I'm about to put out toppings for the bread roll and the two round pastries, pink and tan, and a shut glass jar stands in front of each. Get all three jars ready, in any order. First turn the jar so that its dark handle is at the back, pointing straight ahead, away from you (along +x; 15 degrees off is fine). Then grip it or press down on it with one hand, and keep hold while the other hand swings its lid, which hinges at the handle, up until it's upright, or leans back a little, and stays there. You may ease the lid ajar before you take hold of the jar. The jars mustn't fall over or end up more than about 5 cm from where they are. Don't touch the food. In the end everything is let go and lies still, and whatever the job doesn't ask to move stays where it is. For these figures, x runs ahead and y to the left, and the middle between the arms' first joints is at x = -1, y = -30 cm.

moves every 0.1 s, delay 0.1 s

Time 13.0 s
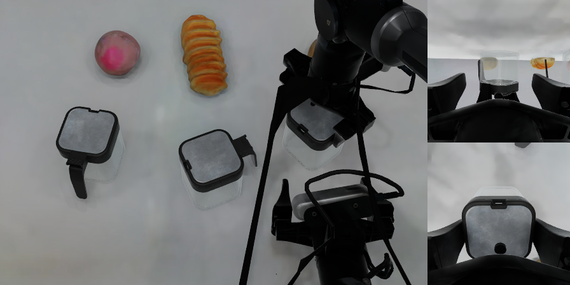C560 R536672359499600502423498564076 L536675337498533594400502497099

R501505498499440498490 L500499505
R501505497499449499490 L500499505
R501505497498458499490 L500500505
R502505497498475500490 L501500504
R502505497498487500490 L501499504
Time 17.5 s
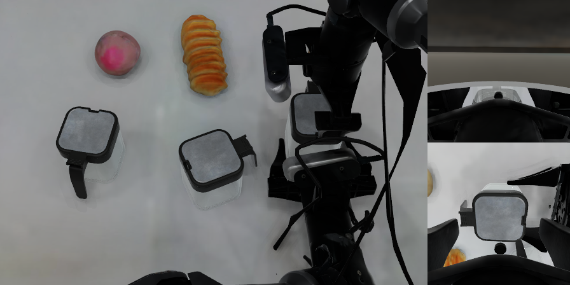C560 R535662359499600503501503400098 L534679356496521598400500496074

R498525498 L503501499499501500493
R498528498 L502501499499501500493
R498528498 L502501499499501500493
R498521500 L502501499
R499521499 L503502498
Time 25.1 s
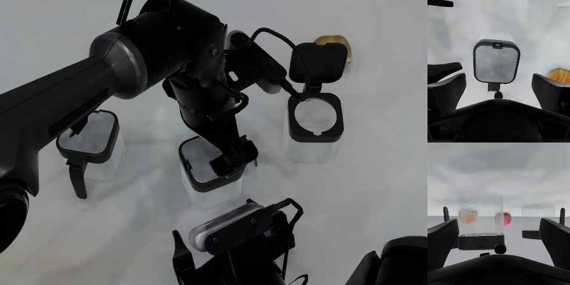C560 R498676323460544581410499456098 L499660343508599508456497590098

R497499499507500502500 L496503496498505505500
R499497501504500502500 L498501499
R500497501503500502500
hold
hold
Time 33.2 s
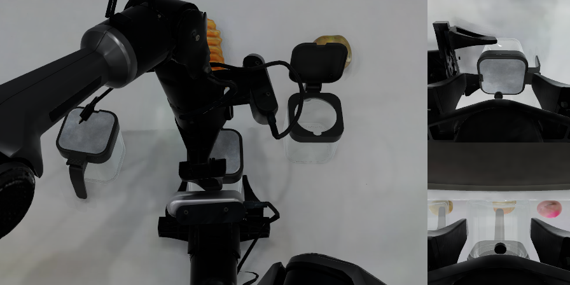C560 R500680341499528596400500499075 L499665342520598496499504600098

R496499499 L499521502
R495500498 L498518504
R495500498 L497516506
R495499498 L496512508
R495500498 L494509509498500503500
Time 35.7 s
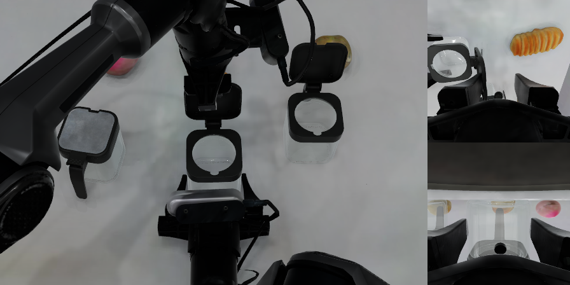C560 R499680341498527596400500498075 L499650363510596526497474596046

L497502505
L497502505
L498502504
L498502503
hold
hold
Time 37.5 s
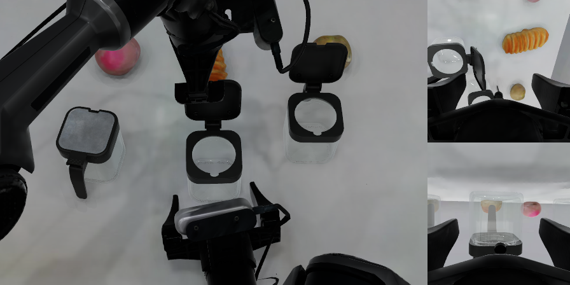C560 R499677331477534591403502475098 L496640363512593533496467594098

R472490470483486528500 L489490492497488495500
R457491480480493533500 L479501491493479494500
R450492488481495532500 L471508492489472493500
R444494502490494519500 L463516491487465493500
R440494512500493509500 L460520489485461492500
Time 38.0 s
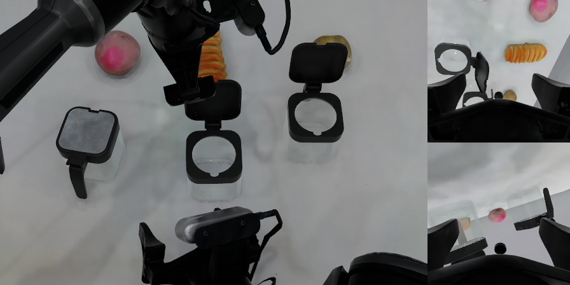C560 R483674322451541577415460466098 L487641360508595529468475591098

R443498524514495494500 L458525487484458493500
R449505531524497483500 L458527486484456493500
R460507530527506477500 L458527486485456495500
R469506527527515477500 L460527485486457496500
R481502519520523481500 L463525486488460497500
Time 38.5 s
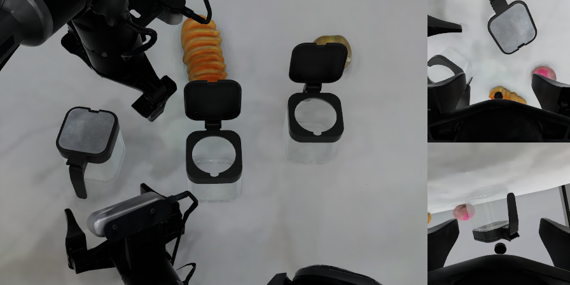C560 R460675332454527585411485457098 L468652356501599512419494558098

R490500511512528484500 L466525487489463498500
R498500505501529491500 L473521489491469499500
R504501502494529496500 L479518490493474499500
R508502502494520499500 L489513491495485499500
R509503502497511498500 L497509493497493499500
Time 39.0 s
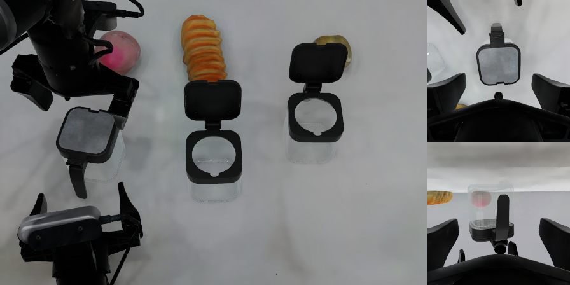C560 R455674333488526596401498488098 L455659353498600502402498520098

R508504503499505498500 L502505495498498499500
R505503503500503499500 L504504496
R504502503 L504504496
R504501503 L504504496
R504501503 L504503496
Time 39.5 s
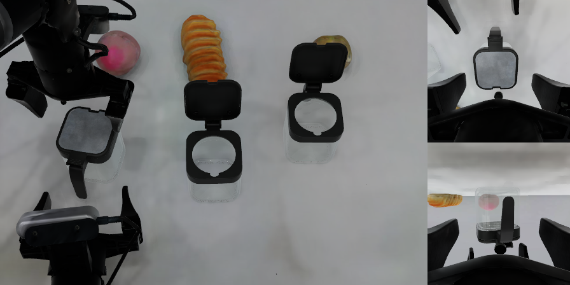C560 R456675333491527596400498491098 L455660353498600501402498519098

R504501503 L504503497
R504501503 L504503497
R504501503 L504503497
R503501503 L503502497
R502500502 L503502497
R502500502 L503502497
R502500502 L503502497
R502500502 L503502497
R502500502 L503502497
R502500502 L503502498
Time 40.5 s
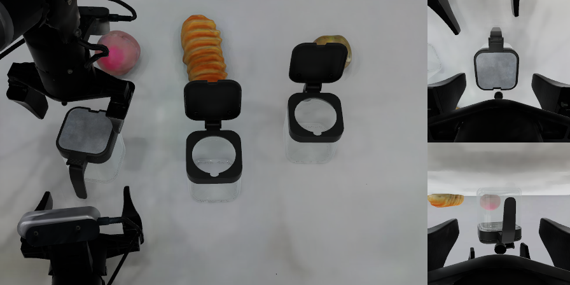C560 R457675333492527596400498492098 L455661352499600500402499519098

R502500502 L502501499
R502500502 L502500499
R501500502
R501500502
hold
R501500502
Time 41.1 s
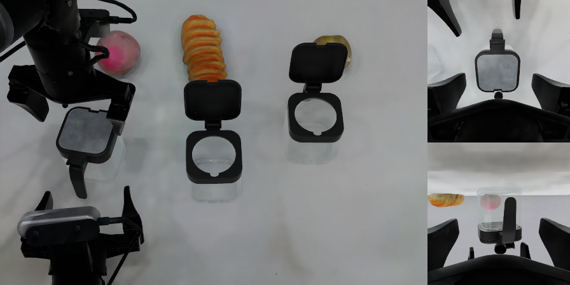C560 R457675333492526596400499492098 L455661352499600499402499518098

R501500502
R501500502
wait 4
L500506501
L500512501
L500522501
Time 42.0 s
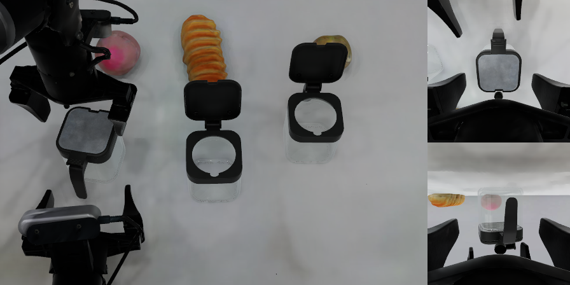C560 R457675333492526596400499493098 L456662352499600500402499518098

L500530501
L500530501
L499526501
L499517501
L499510500
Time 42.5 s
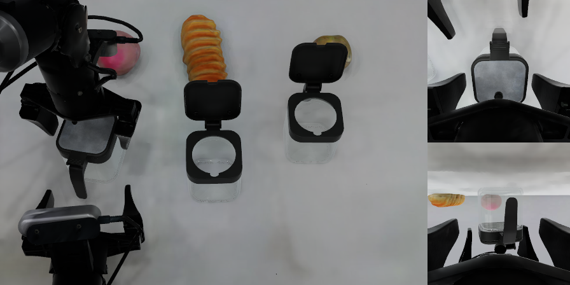C560 R457675333492526596400499493098 L456672352499600500402499519098

L499506500500500500470
L498504500500500500470
L498503500500500500484
L498503500500500500493
L498503500500500500493
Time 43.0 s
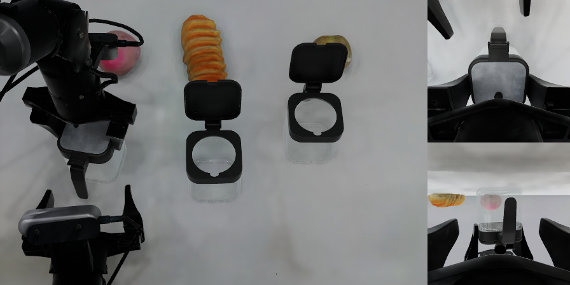C560 R457675333492526596400499493098 L456672352500600501402500519075

L498503500500500500493
L498503500
L498503500
L498503500500511501490
L498503500500523501490
L499502500500542501504
L498502500500555502500
L497503499500563503490
L497502499500565503490
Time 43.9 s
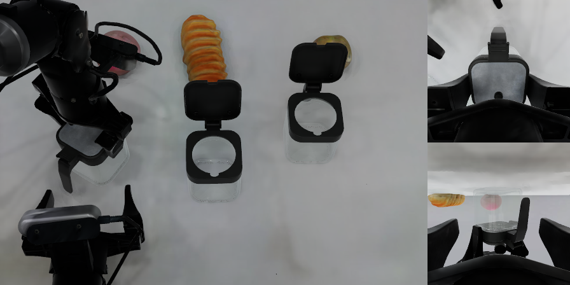C560 R457675333492526596400499493098 L457672352501600502426499567075

L496502499499566503504
L496503499499566503500
L496503498499557503490
L496503499499547503490
L495503499498528502504
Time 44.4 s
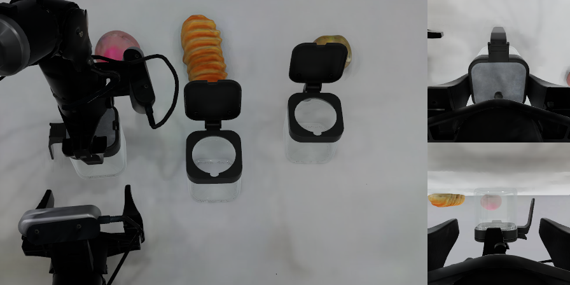C560 R457675333492526596400499493098 L457672352502600504502496600075

L495503498498514502500
L495503498498505502525
L495503498498502502525
L495502498498501502514
L495500499
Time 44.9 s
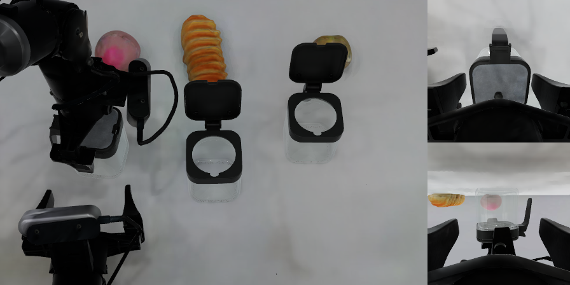C560 R457675333493526596400499493098 L457673352502600503512497599098

L496500499
L496500499
L496490499
L496481499
L496471499
L496461500
L497464501500490500500
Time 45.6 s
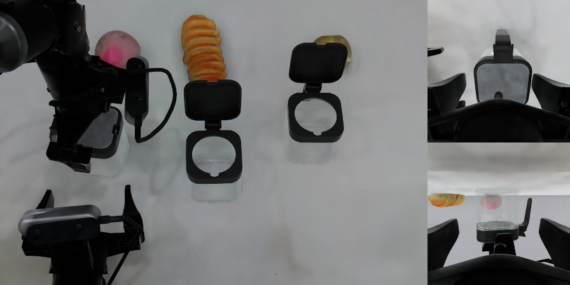C560 R457675333493526596400499493098 L456668351501600501513499599098

L497472501500479500500
L497482501500462500500
L497488501499449500500
L497490501500442500500
L497490501500440500500
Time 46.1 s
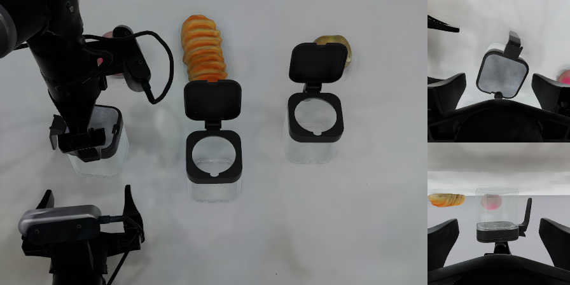C560 R457675333493526596400499493098 L457663351501600500461500592098

L497491502500440500500
L498492501500440500500
L498492501500440500500
L498492501500440500500
L498492501500441500500
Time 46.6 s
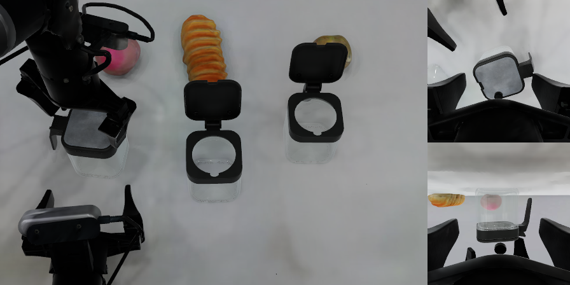C560 R457675333493526596400499493098 L456663352501600499405501530098

L499492501500441500500
L499492501501441500500
L499492501501440500500
L499492501501440500500
L498493500500440500500
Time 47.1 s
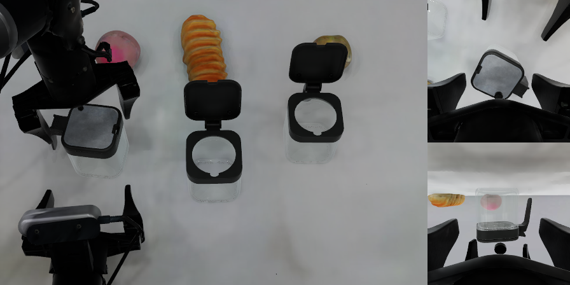C560 R457675333493526596400499493098 L456663352502600500415501447098

L498493500500440500500
L498493501500440500500
L497493500499450500500
L497493500499459500500
L497493500500476501500
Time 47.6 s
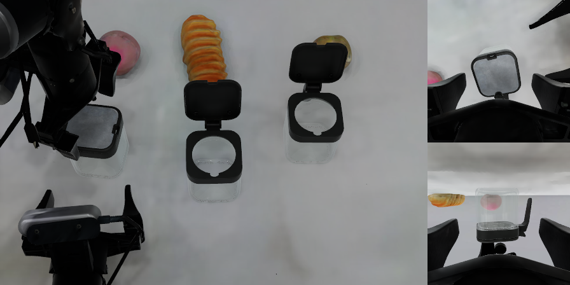C560 R457675333493526596400499493098 L456663352502600501476501403098

L498493501500488501500
L498493501500496501500
L498493501
L498493501
L498493501
L498493501
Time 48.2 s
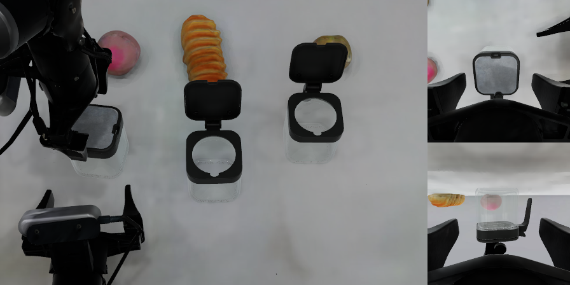C560 R457675333493526596400499493098 L456662353502600501487501401098

L498494501
L498496500
L498497500
L498498501
L498498501
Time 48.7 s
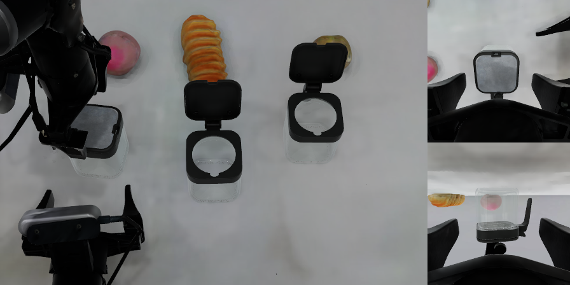C560 R457675333493526596400499493098 L456661353502600501487501401098

L498497501
L498498500
L499498501
L499498501
L498497501
L498498501
L499498501
L499503502500500501500
L500509504499499502500
L501520505
L501530503
R501500500 L501530502
R501500501 L501527502
L500519500
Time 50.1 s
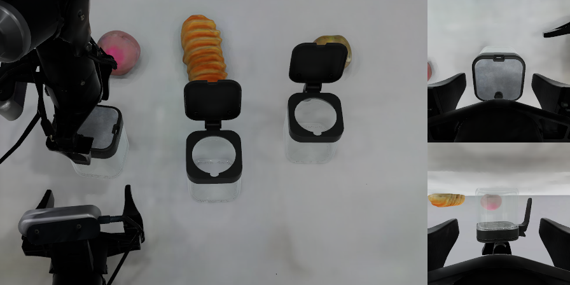C560 R457675333493526596400499493098 L456669354501600499488499401098

R502500501 L500514499
R502500501 L499509499500501500470
R502500501 L499507499500501501470
R502500501 L499507498500501501483
R502500502 L499507498500501501493
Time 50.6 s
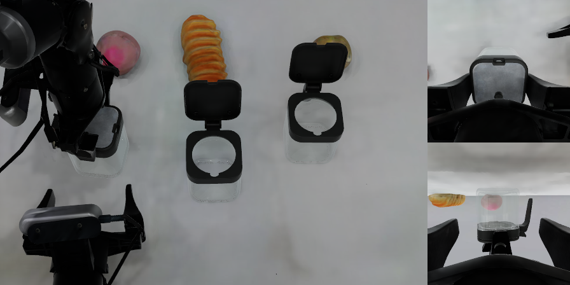C560 R457675334493526596400499493098 L456671354501600499488500401075

R502499502 L499507498500511501493
R502499501 L499507499500522501493
L499507499500540502490
R500498501 L499507499500551502490
R500497501 L499507499501558502504
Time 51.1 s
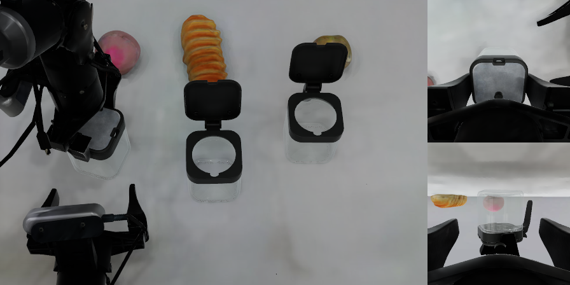C560 R458676334494527596400500493098 L456671354500600499456499410075

R500497501 L499507499501561502500
R499497501 L499507499501561502490
R499497501 L499506499501561502490
R499497501 L499507499500552501504
R499497501 L499507498500543501500
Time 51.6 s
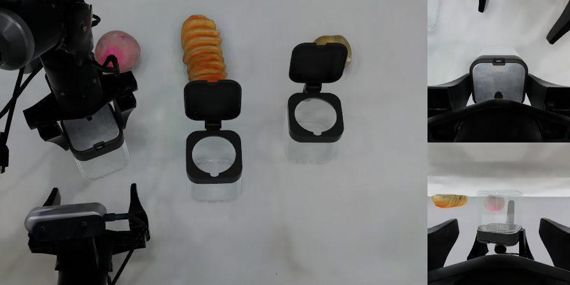C560 R459676335494527596400500494098 L457671354499600501404500471075

R499497501 L499507498500526501490
R498497501 L499507497499513500490
R498498503 L499507496499505500525
R498498506 L498507496498502500525
R497500510501499500500 L499497497499501500515
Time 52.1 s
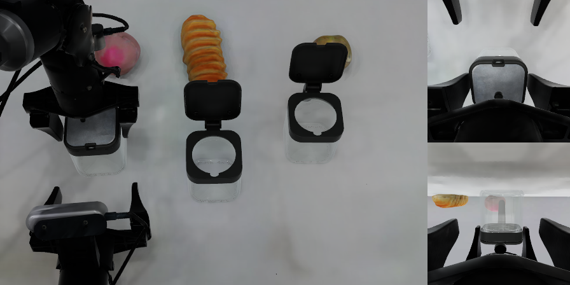C560 R459676335494527596400500494098 L457672354499600501400499493098

R496502513502498501500 L499487498
R495504516502498500500 L499477498
R495506517 L500468500
R495506517502498500500 L501471501501510499500
R496506516 L501478501501520500500
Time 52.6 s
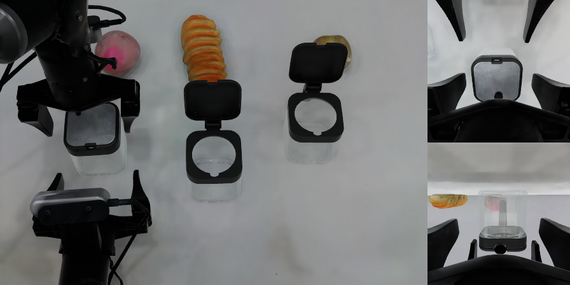C560 R459677342495524597400499495098 L456664354499600501400499495098

R495505513501497500500 L501488500500536500500
R495504510 L502494499500546500500
R495502506 L503496500500552500500
R495501502 L503497500501554500500
R495500500 L503497500501554500500
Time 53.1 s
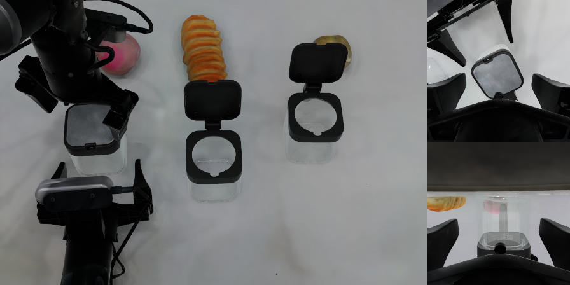C560 R459679346494524597400498495098 L456662353498600501415498553098

R495501500 L503497500501554500500
R495500500 L503497500500554500500
R495500500 L503497500500554500500
R495501500 L503497500500547499500
R495501500 L503499500500539499500
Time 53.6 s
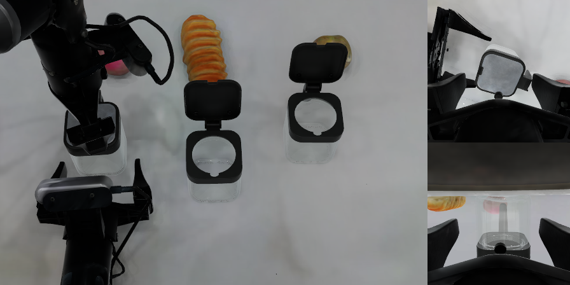C560 R459679346494523597400498495098 L456661353498600501474498597098

R496501500 L502499500500523499500
R496501500 L501499500500511499500
R496501500 L501499500500503499500
R496501500
R496501500
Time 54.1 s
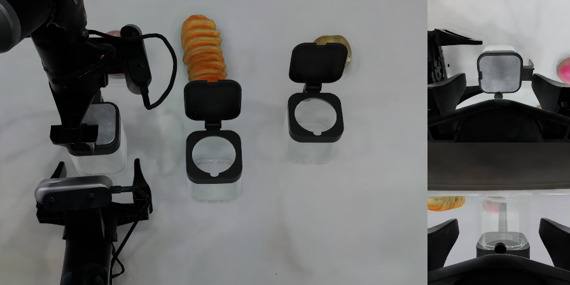C560 R459679346494523597400498495098 L457661353499600502494498600098

R496501500
R496501500
R496501500
R497501500
hold
hold
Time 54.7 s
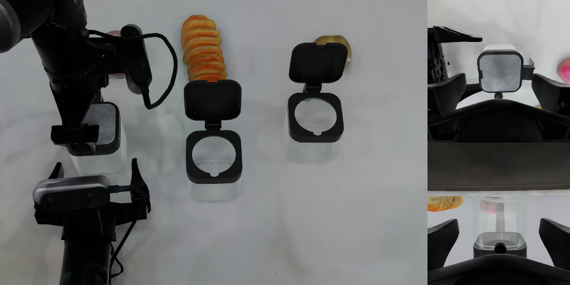C560 R458679346493523597400498493098 L457661353500600502493498600098

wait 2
R500501505501500499500 L500500501
R499501510 L500501502
R499502515 L500502502
R499501518 L500504502
R499500513501500500469 L501508501
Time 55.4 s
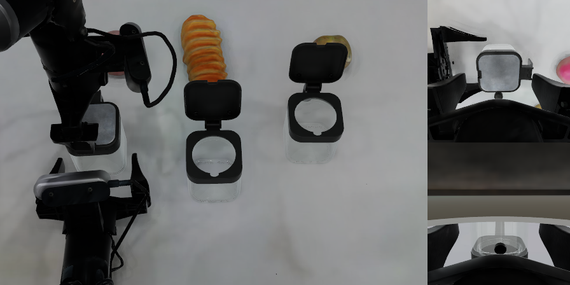C560 R457680350493523597400499493098 L457661353500600502493498600098

R499499507501500500469 L501511501
R498498502501500500482 L501519501
R498498500500500500493 L500526500
R499498500500500500492 L500530499
R499498499500500501492 L500530498
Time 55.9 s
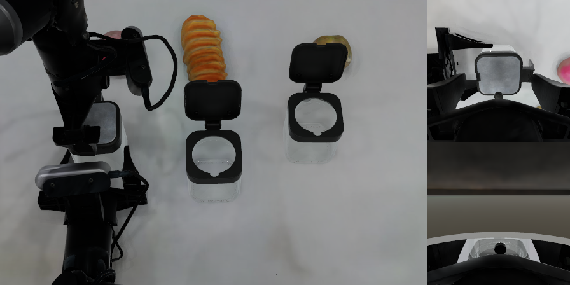C560 R457680352493522597400499493075 L457665354500600502493498600098

R499499499 L500523499
L499521499
L498517499497500501500
L498514501496500501500
L498508503496500501500
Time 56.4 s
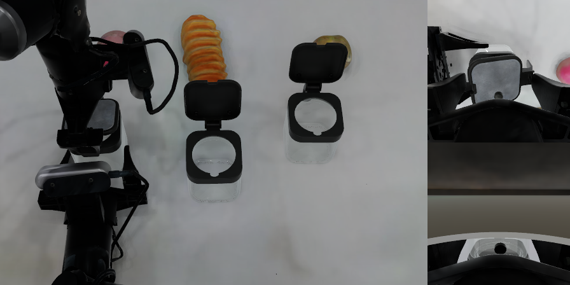C560 R457680352493522597400500493075 L457667356501600505493495600098

L498500504496500501500
L498488506500500501500
L499480507504500501500
L499475510506500501500
L498470513508500501500
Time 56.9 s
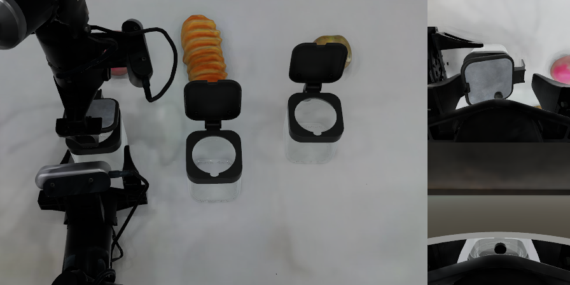C560 R457680352493522597400500493075 L457663359501600505493495600099

L498470517509500502484
L498471520510500502484
L498477525512500502475
L498482529513500502482
L498489530511500502479
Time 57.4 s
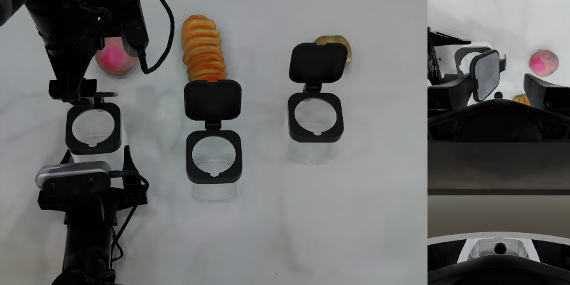C560 R457680352493522597400500493075 L456652365500599516494484599066

L498494530510500501486
L498501525507500501487
L498507520504500501493
L498508514
L498507510
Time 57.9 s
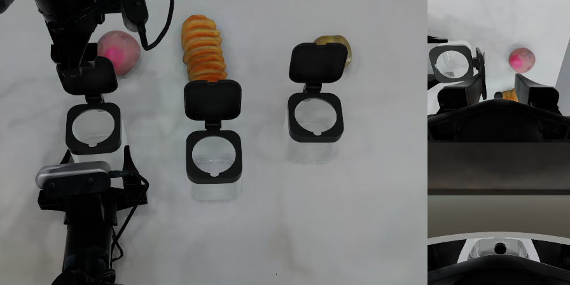C560 R457680352493522597400499493075 L456650374500597524493476597047

L498506506
L497505504
L497505503
L497505503
L498505503
L498505503
L498505503
L498505503
L497506503
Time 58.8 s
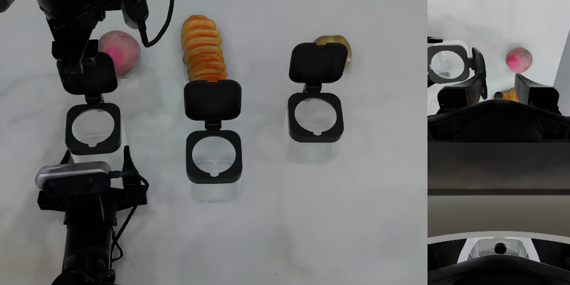C560 R457680352493522597400499493075 L456650375500597525493475597047

L498505502
L498504502
L498504502
L498504502
L498504502
L499503502
L499502502
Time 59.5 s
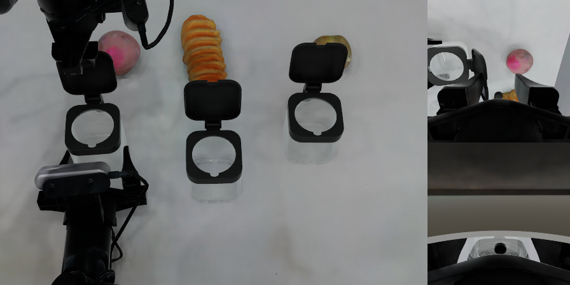C560 R457680351492522597400499492075 L456651375499597524493476597047

hold
hold
hold
hold
hold
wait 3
